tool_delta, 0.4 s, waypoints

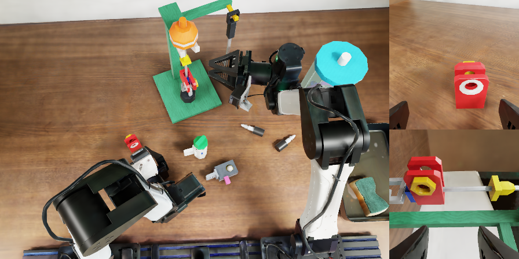R 37 715 446, -99 -1 12, 1 -100 1, 43. L -171 840 246, -56 25 79, 82 4 57, 77. Camera 890, -1 93 36, 100 1 0

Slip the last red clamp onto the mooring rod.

R501500500500500501499 L492505521499499508501
